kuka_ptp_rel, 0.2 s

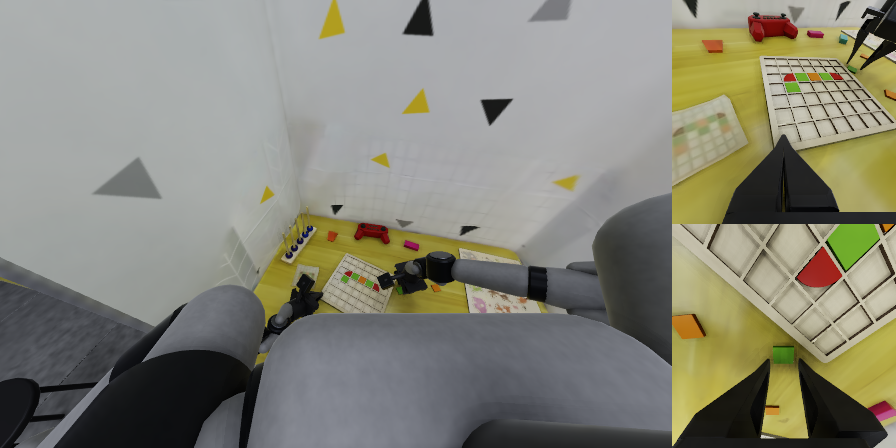R joints -26 57 -67 -113 -32 36 -54, 368 -180 20, 1 0 -100, 97 23 1, 34. L joints 33 63 -18 -123 24 -2 -12, 339 115 21, 59 -64 -49, -67 -73 14, 0. Torso joints 678. Base. Camera 63 61 664, 69 0 -72, 0 -100 0

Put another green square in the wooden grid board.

R: PTP_REL {A1 0.65, A2 -0.48, A3 0.12, A4 0.81, A5 0.03, A6 0.02, A7 0.45}
R: GRIP(36.0)
